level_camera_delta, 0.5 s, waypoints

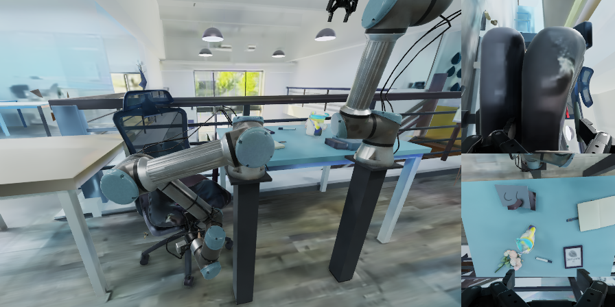R 558 -314 1140, -3 96 29, -98 3 -18, 87. L -238 629 768, -53 -14 83, 8 -99 -12, 88. Camera 350, 0 34 94, 100 0 0

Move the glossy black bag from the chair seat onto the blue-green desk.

R500500500500500500501 L488496517
